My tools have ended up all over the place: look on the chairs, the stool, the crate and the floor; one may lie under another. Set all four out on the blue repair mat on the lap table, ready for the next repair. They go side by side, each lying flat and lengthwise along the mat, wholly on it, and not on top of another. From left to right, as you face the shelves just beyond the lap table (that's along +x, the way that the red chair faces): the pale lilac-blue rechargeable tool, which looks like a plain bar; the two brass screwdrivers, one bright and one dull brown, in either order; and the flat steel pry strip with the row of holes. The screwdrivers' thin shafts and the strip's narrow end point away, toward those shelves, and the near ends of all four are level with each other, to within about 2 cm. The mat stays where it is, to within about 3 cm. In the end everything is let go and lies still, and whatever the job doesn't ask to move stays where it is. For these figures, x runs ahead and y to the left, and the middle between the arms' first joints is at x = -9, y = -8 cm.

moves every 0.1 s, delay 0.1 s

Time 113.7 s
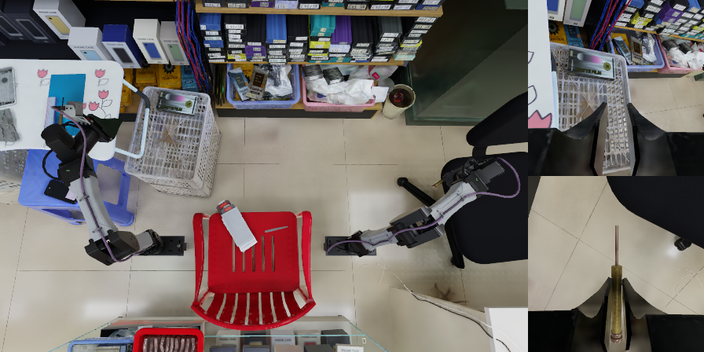C576 R683787319538584539551516415010 L385742355536527589587456479021

R420496523513507503490 L592520497493520471505
R422495525516505502490 L591521497492520472507
R423495526517504502490 L590521497491519473500
R424494527520502502490 L589521495490519473507
R425493528522501503490 L588520494489518474505
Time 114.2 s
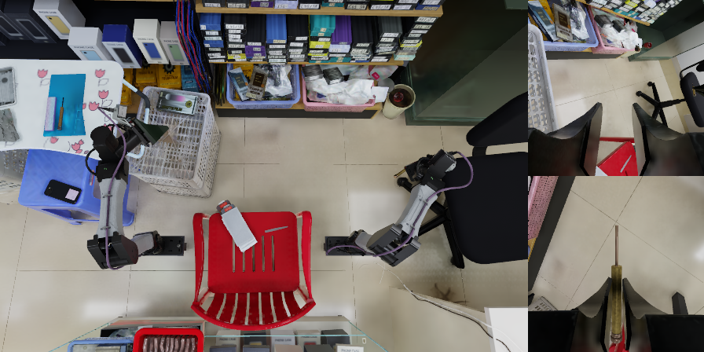C576 R647786330533579552552531420010 L422751353564519574560428466032

R426491528523500505490 L586524494487517474505
R426489529524499506490 L586529495484516475500
R426488529525498508490 L584532491482515475500
R426487528525498509490 L582530487482513476500
R427484527526498511490 L577527481482512476500
